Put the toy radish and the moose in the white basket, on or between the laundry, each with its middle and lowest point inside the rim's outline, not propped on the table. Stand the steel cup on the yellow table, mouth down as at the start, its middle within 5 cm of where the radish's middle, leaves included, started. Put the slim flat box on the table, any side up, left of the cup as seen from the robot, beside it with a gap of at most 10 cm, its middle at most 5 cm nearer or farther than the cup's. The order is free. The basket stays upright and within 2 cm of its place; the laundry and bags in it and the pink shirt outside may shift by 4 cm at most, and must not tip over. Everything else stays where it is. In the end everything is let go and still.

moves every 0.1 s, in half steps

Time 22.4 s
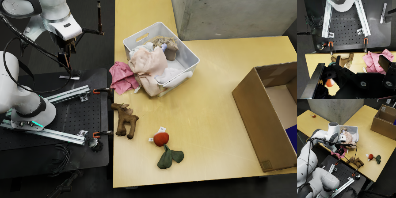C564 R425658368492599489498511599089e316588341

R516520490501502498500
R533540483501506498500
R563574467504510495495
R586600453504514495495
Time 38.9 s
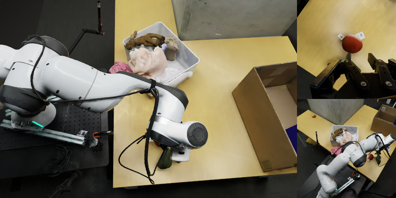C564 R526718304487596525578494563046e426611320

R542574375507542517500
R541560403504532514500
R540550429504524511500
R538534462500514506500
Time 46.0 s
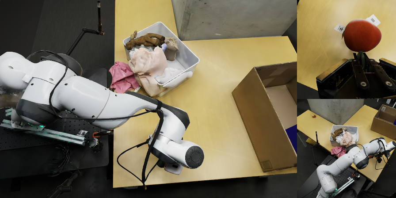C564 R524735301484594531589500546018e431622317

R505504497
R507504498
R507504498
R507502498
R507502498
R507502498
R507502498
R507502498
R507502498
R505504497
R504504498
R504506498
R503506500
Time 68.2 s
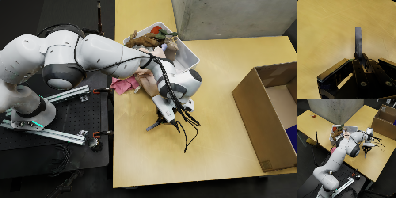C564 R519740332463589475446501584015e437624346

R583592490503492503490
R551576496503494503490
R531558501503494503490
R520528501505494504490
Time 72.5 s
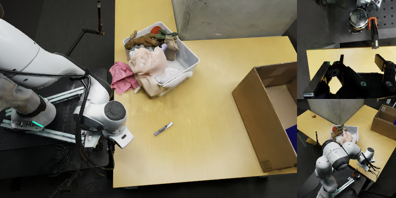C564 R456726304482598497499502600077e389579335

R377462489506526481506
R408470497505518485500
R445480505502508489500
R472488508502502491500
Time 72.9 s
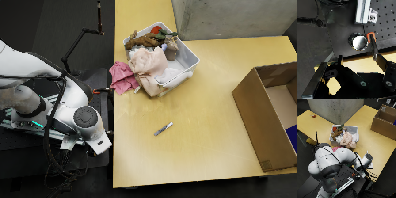C564 R443722302487599501510500599081e375575336

R489494509501498493500
R496498507
R496500505
R497500503
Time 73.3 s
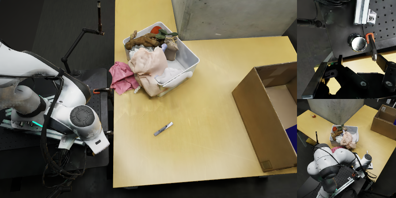C564 R442722303489599502510499599081e373575336

R497498503
R497498503
hold
hold
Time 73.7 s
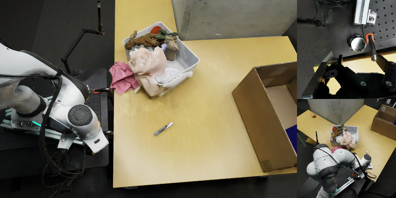C564 R442722303490599502509499600081e372574336

hold
hold
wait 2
R486532504
R469564508
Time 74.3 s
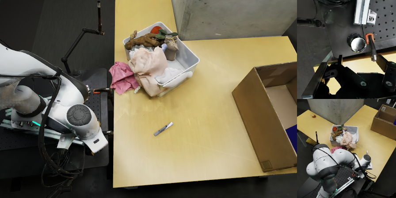C564 R441723303491600501509499600081e372575336

R464592508
R465608507
R476606500
R485598495
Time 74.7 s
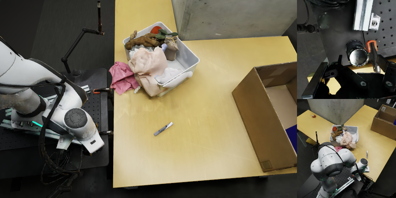C564 R436735305492600502510499600081e381576334

R495572493
R501546496
R507526495
R512514495
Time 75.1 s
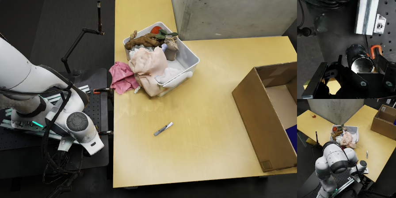C564 R434741305491600502510499600081e388579332

R512508495
R512508495
R508510497500500503460
R505510497500500503460
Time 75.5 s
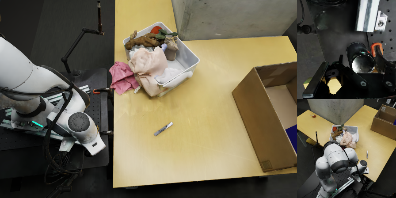C564 R435742304491600501509499600073e390579332

R501508498500500503460
R500504500500500503460
R499500502499500502460
R496498502499500502460
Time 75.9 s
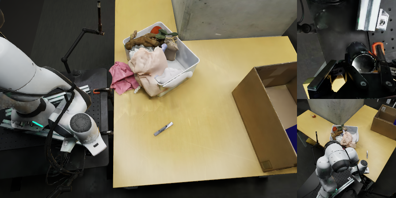C564 R436743304490600501509500600056e391580331

R496498502499500502460
R496498502499500502460
R496498502
R496498502
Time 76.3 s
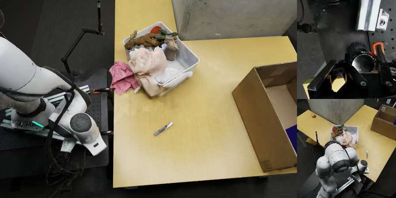C564 R436742304490600501509500600056e391580331

R496498502
R496498502
R496464502
R496430502
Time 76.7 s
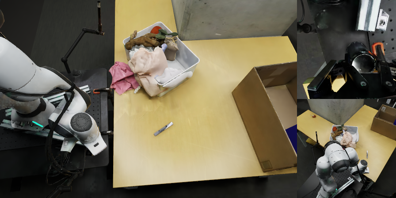C564 R436742304489599501509500600056e390579332

R496410502
R502398501
R500418503
R496442505
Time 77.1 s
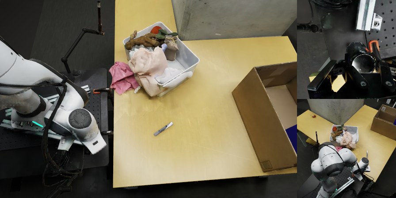C564 R437732304489599500509500600056e380576334

R492466506
R488482508
R488488508
R489488506
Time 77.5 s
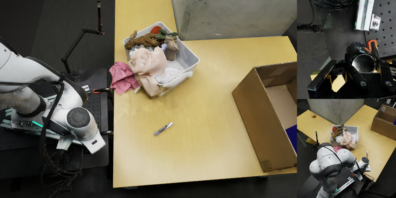C564 R436730304489599501509500600056e377575335

R492486506
R496488505
R497490503
R499496502
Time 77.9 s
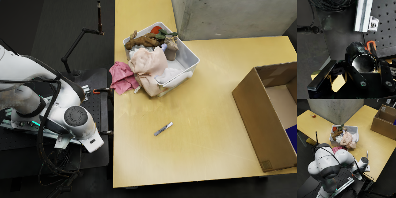C564 R435728304490599501509500600056e374575335

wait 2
R501504498
R501504498
R501504498
R501504498
R501504498
R501504498
R501504498
R501504498
R503504497
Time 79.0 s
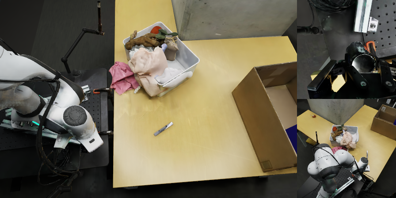C564 R435728305490599501509500600056e373575335

R503502497
R504500498
R505500497
R505500497
R535492496
R562486495
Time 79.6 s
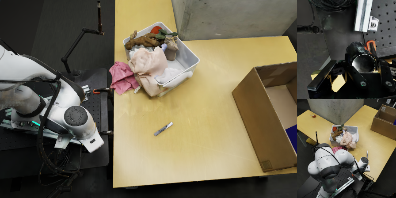C564 R437728304490600500509501600056e375575335

R610484498
R646486499
R675492503
R690502503505502504490
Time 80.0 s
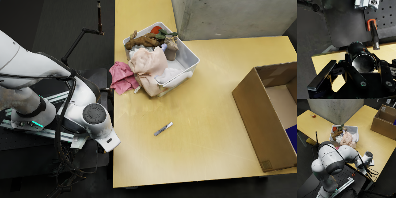C564 R457724303492600499508502600056e384577335

R694510501506502505490
R697516501506502505490
R698516500506502505490
R698516500506504505490
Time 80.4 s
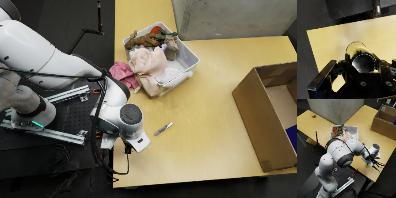C564 R484723302491600498508502600056e402585334

R700522501506504505490
R700526501507502504490
R677552503506502502490
R656574503506502502490
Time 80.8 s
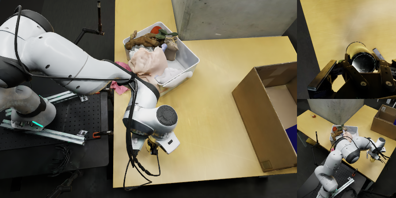C564 R511726301491600498508503600056e419598333

R610592505507502504490
R574598506509504502490
R543582508509504502490
R528560508508504499490
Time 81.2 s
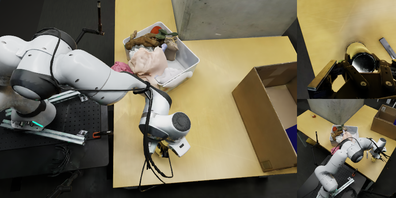C564 R520740300488599497508504600056e430612331

R521530510510502498490
R518510510508502497490
R515502510508502497490
R511502512508502497490
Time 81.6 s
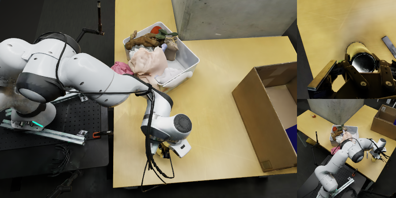C564 R521742300488599497508504600056e431614331

R509502511508502497490
R508502512508502497490
R508502509508502497524
R505502504507500498524
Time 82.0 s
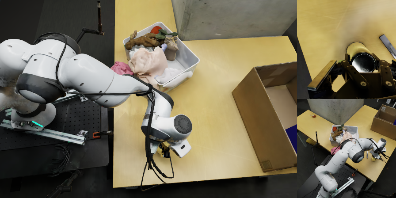C564 R522743302489599500510501600060e431615330

R503502500504500498524
R500500500503498500516
R499502502500498500507
hold
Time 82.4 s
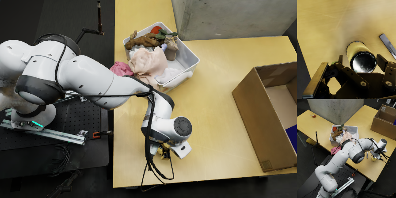C564 R522743301490599502510499600080e431615329

hold
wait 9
R498500496
R498500496
R498500496
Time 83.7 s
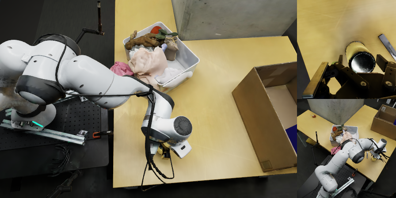C564 R522743302490599502509499600080e431615330

hold
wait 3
R501476498
R503454500
R507418501
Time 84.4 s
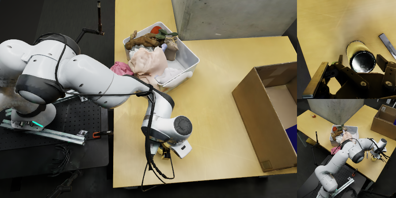C564 R523741301491600501509500600080e431614330

R509386502
R503362508
R501352511
R497364516
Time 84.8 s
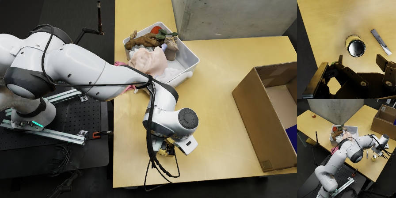C564 R526724302492600501509499600080e427608331

R494380516500502506500
R490422512499502507500
R488456505499502507500
R486480501499502507500
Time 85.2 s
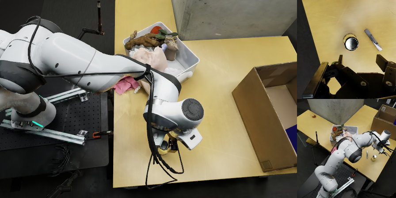C564 R527713304492600502508499600080e424603332

R487492500499502507500
R489492498498504506500
R489492498498502506500
R493492499
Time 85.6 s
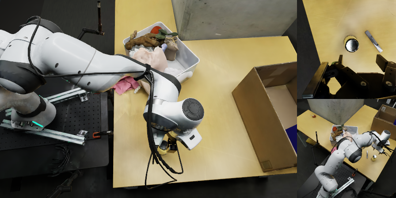C564 R525713304491600501509500600080e424603332

R497490500
R499492502
R502494501
hold
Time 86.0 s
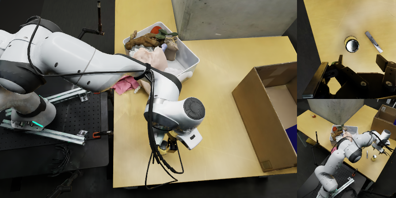C564 R525712304490599501509500600080e424603332

hold
hold
hold
hold
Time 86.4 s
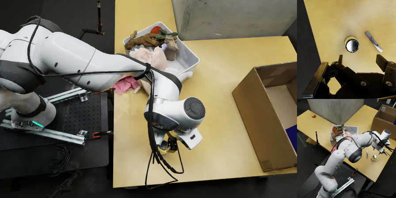C564 R525712304490599501509500600080e424603332

hold
hold
hold
hold
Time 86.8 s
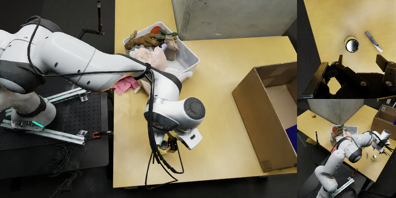C564 R525712304490599501509500600080e424603332

hold
hold
hold
hold
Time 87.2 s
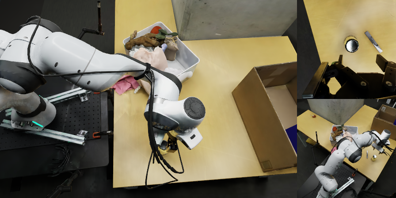C564 R525712304490599501509500600080e424603332

done
